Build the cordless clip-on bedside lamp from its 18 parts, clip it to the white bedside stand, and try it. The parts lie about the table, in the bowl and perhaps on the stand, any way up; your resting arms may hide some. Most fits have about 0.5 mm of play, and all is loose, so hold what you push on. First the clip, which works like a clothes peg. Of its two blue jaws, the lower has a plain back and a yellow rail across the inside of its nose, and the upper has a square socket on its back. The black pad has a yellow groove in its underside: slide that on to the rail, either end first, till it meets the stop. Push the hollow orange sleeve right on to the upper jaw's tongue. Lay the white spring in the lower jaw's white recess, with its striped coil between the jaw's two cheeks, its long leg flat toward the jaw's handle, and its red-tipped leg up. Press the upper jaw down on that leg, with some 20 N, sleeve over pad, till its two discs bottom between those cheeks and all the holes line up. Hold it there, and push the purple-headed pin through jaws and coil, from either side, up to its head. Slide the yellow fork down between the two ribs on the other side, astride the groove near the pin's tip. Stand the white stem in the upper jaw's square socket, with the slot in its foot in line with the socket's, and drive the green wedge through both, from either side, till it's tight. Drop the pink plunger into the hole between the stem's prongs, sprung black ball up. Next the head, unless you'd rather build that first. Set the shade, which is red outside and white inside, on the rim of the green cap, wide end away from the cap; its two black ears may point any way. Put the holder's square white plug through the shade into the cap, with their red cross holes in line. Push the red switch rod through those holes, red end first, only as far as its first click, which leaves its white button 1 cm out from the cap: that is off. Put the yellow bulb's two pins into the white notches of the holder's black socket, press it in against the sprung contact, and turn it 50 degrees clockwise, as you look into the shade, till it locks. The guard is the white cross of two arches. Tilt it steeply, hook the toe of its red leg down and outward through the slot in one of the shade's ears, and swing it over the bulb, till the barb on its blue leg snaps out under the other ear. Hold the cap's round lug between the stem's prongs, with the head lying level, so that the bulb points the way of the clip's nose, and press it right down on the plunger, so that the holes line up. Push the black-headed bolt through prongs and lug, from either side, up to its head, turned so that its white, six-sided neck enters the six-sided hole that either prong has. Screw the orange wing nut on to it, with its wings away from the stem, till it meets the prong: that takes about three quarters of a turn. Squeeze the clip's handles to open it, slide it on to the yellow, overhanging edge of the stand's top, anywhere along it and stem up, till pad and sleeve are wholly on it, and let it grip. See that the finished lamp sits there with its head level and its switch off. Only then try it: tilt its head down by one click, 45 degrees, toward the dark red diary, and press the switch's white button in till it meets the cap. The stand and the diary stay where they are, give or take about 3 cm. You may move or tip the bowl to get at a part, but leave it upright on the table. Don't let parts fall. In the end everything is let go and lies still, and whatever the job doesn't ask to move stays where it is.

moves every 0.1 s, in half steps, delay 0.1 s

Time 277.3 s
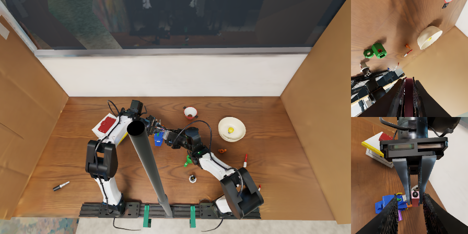C556 R481701360422528556533442575033 L482708368584554501536442574009

R491500518499506502500
R494500513499506502500
R500498510500506503500
R502498507500506503500
R503500505499506502500
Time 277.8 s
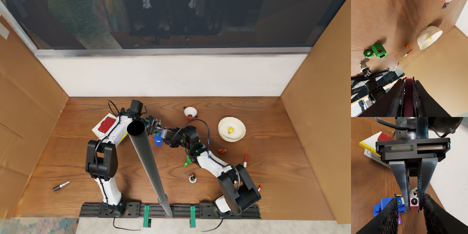C556 R480701362422527556533442574033 L482708368584554501536442573009

R503502505497506500500
R503502505497506500500
R502502504
hold
hold
